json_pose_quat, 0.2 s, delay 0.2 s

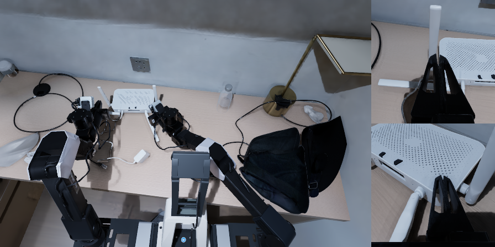R 525 169 45, 76 62 -20, 64 -77 0, 0. L 467 366 154, 96 6 -27, 7 -100 1, 0. Camera -40 11 926, 48 -1 -88, 2 -100 2
{"right": {"position": [0.525, 0.169, 0.045], "rotation": [0.214, -0.730, -0.262, -0.594], "gripper": 0.000}, "left": {"position": [0.467, 0.366, 0.154], "rotation": [0.017, -0.795, -0.030, -0.605], "gripper": 0.000}}

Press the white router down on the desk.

{"right": {"position": [0.521, 0.172, 0.036], "rotation": [0.215, -0.734, -0.269, -0.585]}, "left": {"position": [0.467, 0.371, 0.165], "rotation": [0.028, -0.789, -0.038, -0.612]}}
